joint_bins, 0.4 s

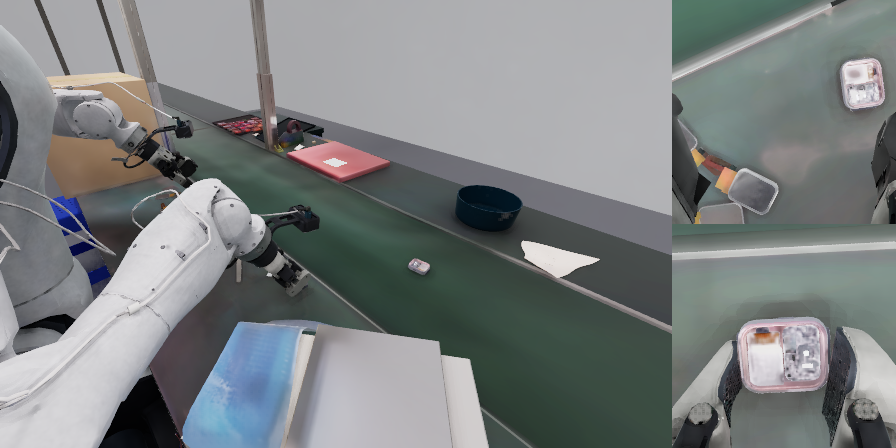R joints -85 -45 69 -123 -58 41 68, 384 -266 34, 53 -4 -85, -7 -100 1, 45. L joints 80 -27 -59 -137 38 29 -48, 361 187 125, 61 -27 -74, -40 -91 1, 90. Camera 107 -687 484, 58 62 -53, 73 -68 1

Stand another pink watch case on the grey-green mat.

121 126 129 129 128 127 121 0 128 128 128 128 128 128 128 192
